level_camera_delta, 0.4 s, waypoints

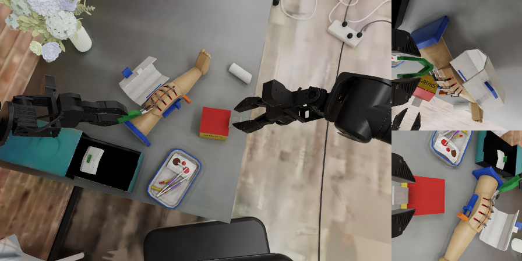R 130 776 280, -64 77 9, 14 0 99, 44. L -221 755 280, 74 65 16, 58 -75 33, 34. Camera 901, 0 96 29, 100 0 0

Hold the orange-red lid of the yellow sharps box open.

R500500500500500500501 L502504503500500500498
